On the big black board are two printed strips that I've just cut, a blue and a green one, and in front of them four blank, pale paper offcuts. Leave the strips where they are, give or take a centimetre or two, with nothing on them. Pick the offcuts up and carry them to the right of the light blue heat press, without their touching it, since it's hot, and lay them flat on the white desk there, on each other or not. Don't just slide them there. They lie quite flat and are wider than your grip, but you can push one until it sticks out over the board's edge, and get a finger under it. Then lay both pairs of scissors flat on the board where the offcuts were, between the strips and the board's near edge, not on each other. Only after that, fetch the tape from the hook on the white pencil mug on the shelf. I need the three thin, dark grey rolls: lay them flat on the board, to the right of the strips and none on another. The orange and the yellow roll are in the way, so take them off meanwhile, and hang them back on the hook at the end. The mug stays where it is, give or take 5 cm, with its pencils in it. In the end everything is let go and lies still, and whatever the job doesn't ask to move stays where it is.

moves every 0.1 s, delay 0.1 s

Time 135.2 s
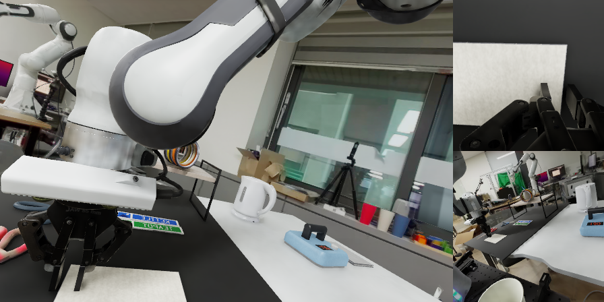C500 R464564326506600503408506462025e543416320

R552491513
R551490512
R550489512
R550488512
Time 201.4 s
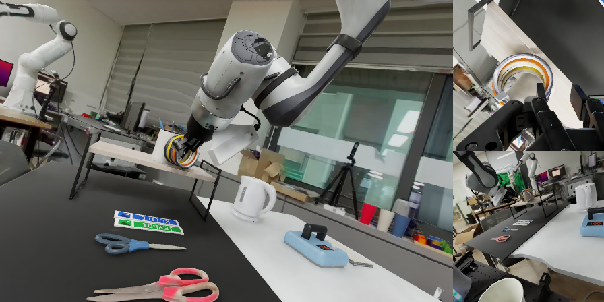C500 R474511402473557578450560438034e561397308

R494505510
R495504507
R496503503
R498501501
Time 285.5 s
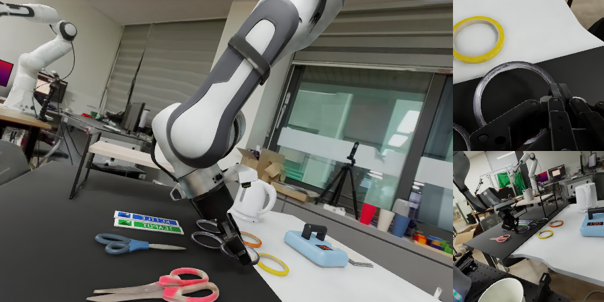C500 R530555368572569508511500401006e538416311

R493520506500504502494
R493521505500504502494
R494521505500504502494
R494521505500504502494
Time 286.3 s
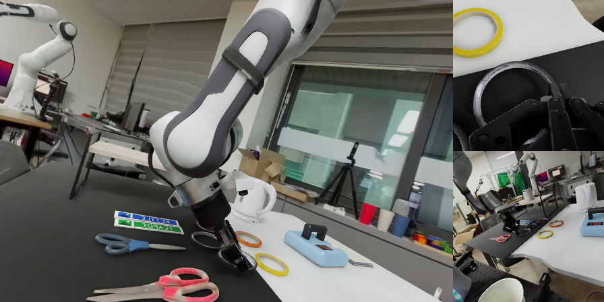C500 R529559368572569508511499401006e536418312

R494513504500504501528
R496511504501503501528
R497508504501502501526
R498505502501501500517
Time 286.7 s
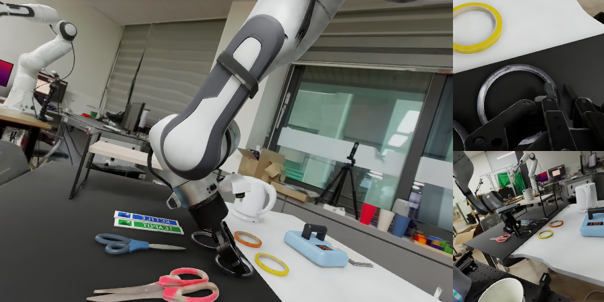C500 R528561369571570506508500400021e535420313

R499501501501500500508
hold
R501497500
R501497499
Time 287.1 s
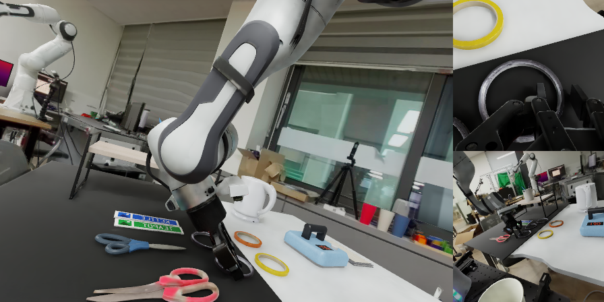C500 R528563369571570505508500400034e534422314

R501497499
R501497499
R501497499
R501497499
R501497499
R502497500
R502497500
R502497500
R502498500
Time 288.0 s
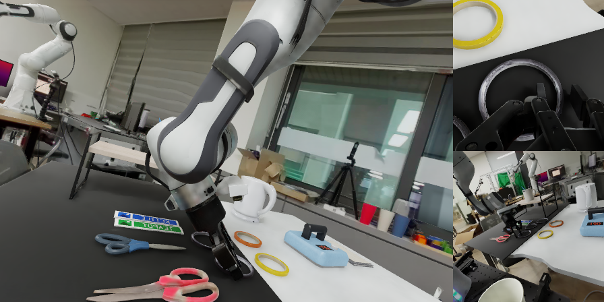C500 R527562369571570506508500400034e534422313

R502498500
hold
hold
hold
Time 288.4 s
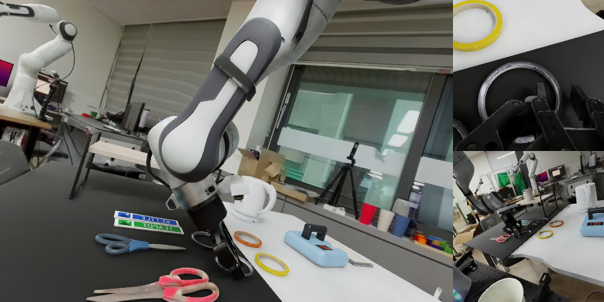C500 R528562369571570506508500400034e535421313

hold
hold
R500492500
R500483500
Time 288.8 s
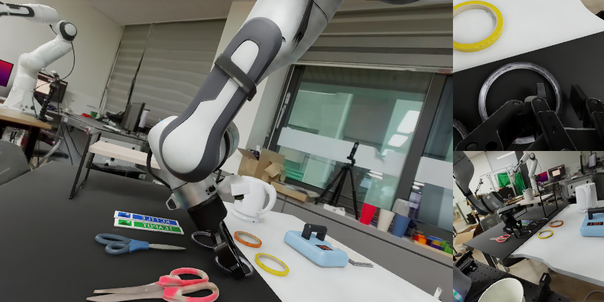C500 R528562369571570506508500400034e535420313

R508470506
R518459511
R530466517
R538479521
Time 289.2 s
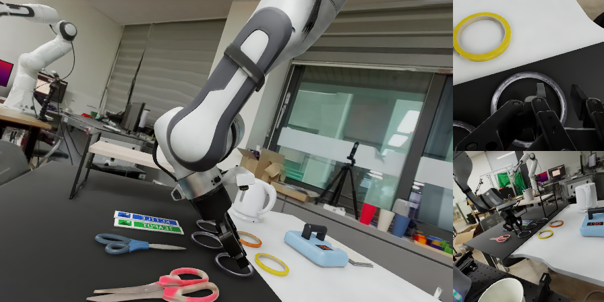C500 R530555372570571508508503400034e538417313

R542492523497501499500
R534501519496500500500
R532505520497500500506
R529506520497499501506
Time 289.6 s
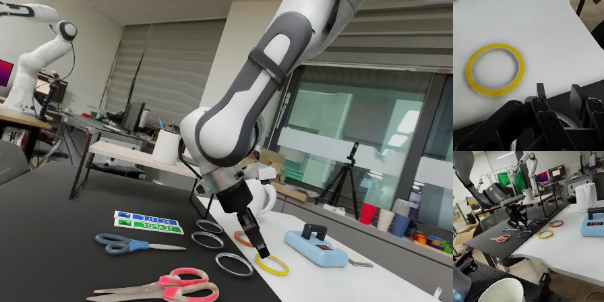C500 R541551379571570506507502400034e543413315

R527505520
R524505519
R520504517
R513503511
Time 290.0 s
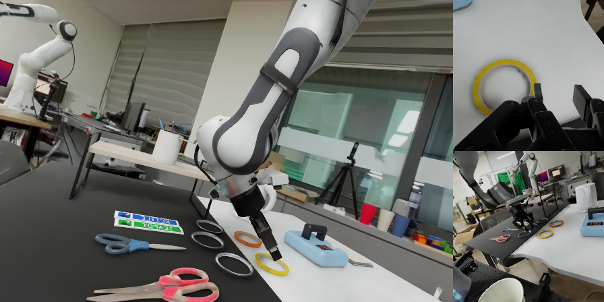C500 R549552384571570506507502400040e545413318

R510503510
R508503509
R508503509
R509503509
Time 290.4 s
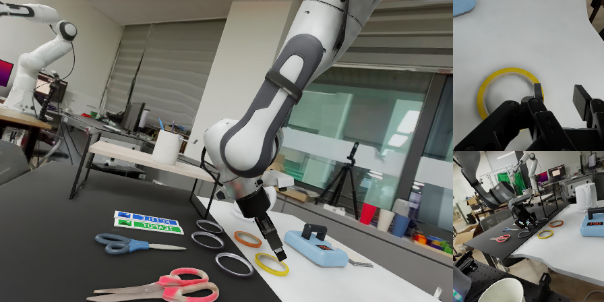C500 R553553387571570506507502400040e546413319

R509503509
R509503510
R509503510
R507503508
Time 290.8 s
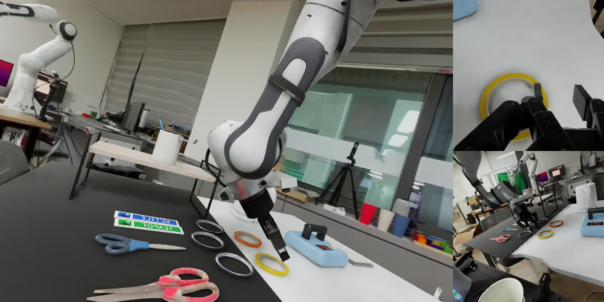C500 R555553388571570506507502400040e546413320

R504503506
R502503505
R501503504
R501503504
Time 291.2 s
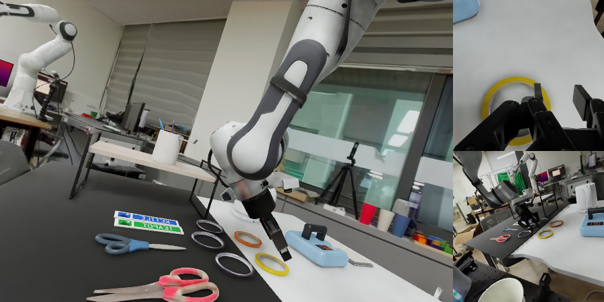C500 R556553389571570506507501400040e547413320

R501503504
R501503504
R500503504
R499503503
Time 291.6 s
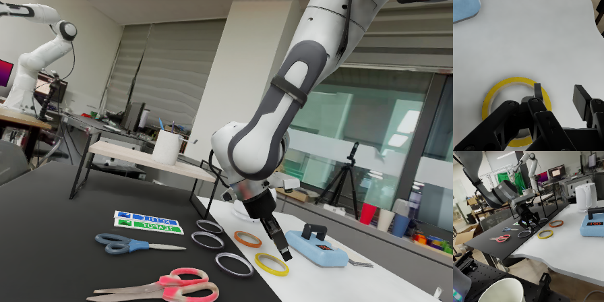C500 R557553390570571506508500400040e547413321

R498502502
R497502501
R497502501
R498502501
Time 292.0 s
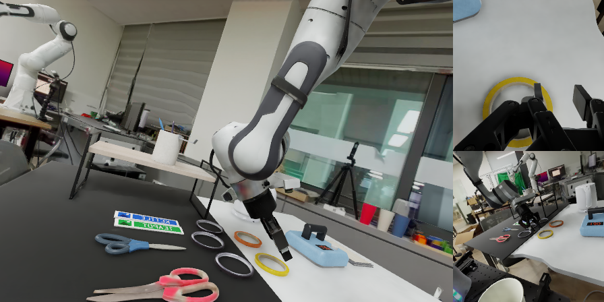C500 R557553390570571506508500400040e547413321

hold
hold
hold
hold
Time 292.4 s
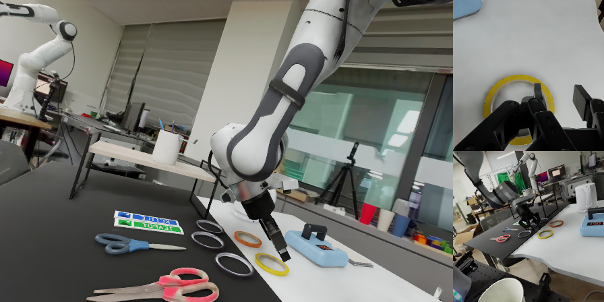C500 R556554390570571506508500400040e546414321

R501498499
R501498499
R501498499
R500498499
R500498498
R500498498
R500499499
R500499499
hold
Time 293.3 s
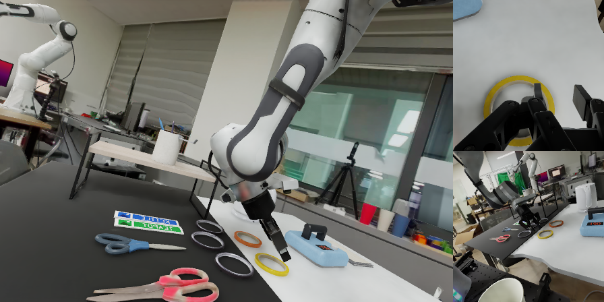C500 R556554390571571506508500400040e546414321

R500507499
R499514499
R500515499
R500519500
R500522502
R499522504
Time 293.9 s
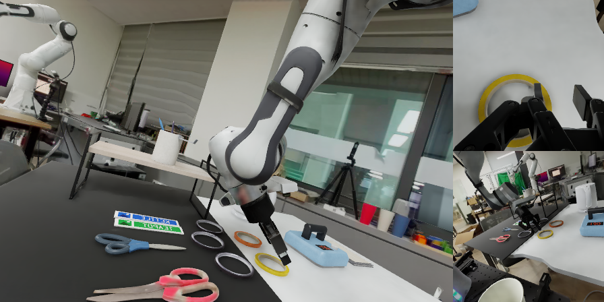C500 R557556389571570505508499400040e545415322

R498522504
R498520504
R497519504
R497518504
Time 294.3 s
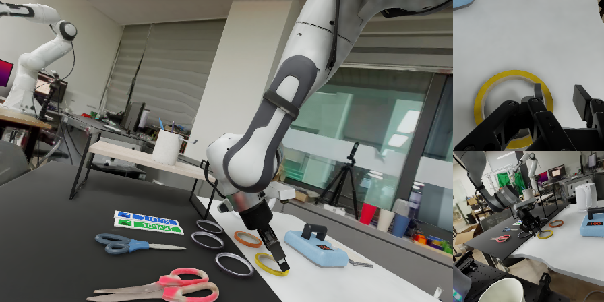C500 R557560389572569505508499400040e544418324

R497516504
R498515504
R498514503
R498512503
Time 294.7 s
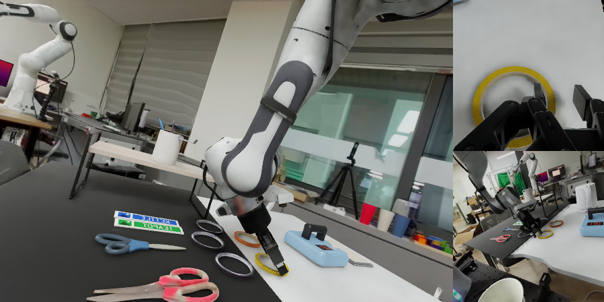C500 R557562389572569505508499400040e543419324

R498511503
R497510503
R497509503
R497509502
R498509502
